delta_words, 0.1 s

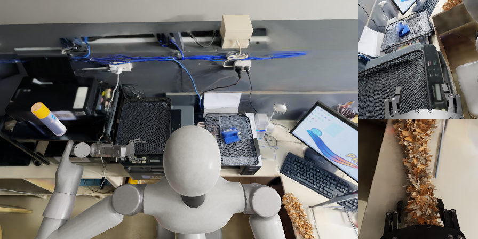R 672 1240 -33, 21 82 53, 90 -37 22, 58. L -192 888 404, 85 48 21, -2 42 -91, 70. Camera 1277, -2 84 54, 100 2 0

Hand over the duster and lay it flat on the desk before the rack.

R right 2 down 5 away 4 tipaway 0 close 40 L right 0 tipaway 0 open 1
